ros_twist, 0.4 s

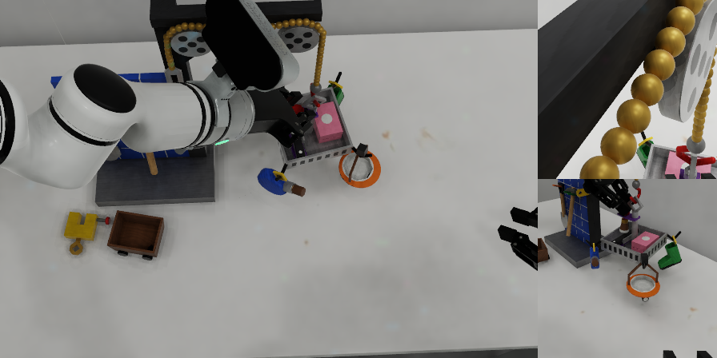R 307 -241 143, 56 59 -58, 73 -68 0, 21. L 457 -2 175, 41 -55 -73, -86 -50 -11, 22. Camera 102 53 794, 39 -2 -92, -6 -100 0

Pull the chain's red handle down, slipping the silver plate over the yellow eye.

right_twist: {linear: {x: 0.000, y: 0.000, z: 0.000}, angular: {x: 0.00, y: 0.00, z: 0.00}}
right_gripper: {position: 0.021}
left_twist: {linear: {x: -0.037, y: 0.045, z: 0.060}, angular: {x: 0.00, y: 0.00, z: 0.00}}
left_gripper: {position: 0.022}
